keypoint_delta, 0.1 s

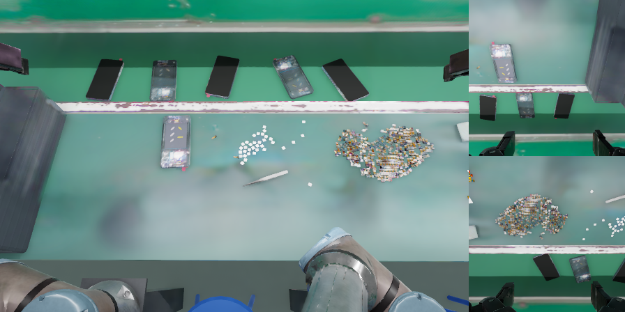R 375 345 299, 0 89 46, -100 0 1, 88. L -367 327 300, -1 87 50, -100 -1 0, 87. Camera 780, -1 91 42, 100 1 0

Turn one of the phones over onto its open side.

R500505508
